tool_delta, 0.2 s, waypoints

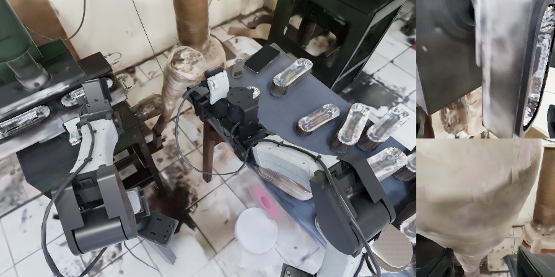R -26 545 505, -58 8 81, 81 1 58, 53. L -331 652 491, -45 67 59, -41 -75 53, 97. Camera 790, 0 85 53, 100 0 0

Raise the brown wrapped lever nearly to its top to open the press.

R526501532497503500499 L496509495498498502501
